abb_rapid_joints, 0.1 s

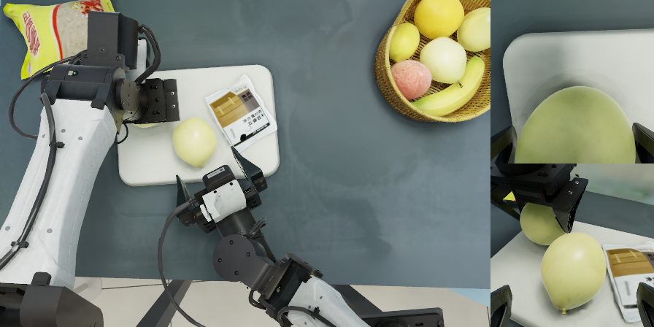R joints 53 102 34 47 27 10, 320 68 92, 86 38 -33, 41 -91 0, 98. L joints -8 121 95 -54 -2 -8, 442 175 59, 19 0 -98, 1 -100 0, 91. Camera 270 20 703, 9 -2 -100, -7 -100 2
T_ROB_R: MoveAbsJ [53.2,102.3,33.8,47.2,27.4,10.2], vmax, fine, tool0;
T_ROB_R: g_MoveTo 98.2;
T_ROB_L: MoveAbsJ [-7.6,120.9,94.8,-53.5,-1.5,-8.0], vmax, fine, tool0;
T_ROB_L: g_MoveTo 90.5;

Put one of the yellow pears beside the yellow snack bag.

T_ROB_L: MoveAbsJ [-7.5,120.6,92.7,-51.4,-1.3,-7.9], vmax, fine, tool0;
T_ROB_L: g_MoveTo 79.3;
